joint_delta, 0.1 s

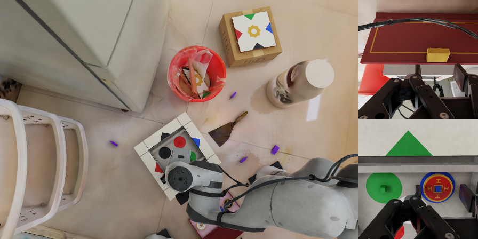R joints 36 2 16 -146 0 148 47, 278 52 100, -1 1 -100, -10 99 1, 56. L joints -27 -43 -106 -138 -1 109 -127, -102 -17 131, 82 10 -56, -12 99 0, 48. Camera 373 42 1100, 8 -11 -99, -49 -87 5

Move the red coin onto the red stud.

R499515498498486518511501 L500500500500500500500499
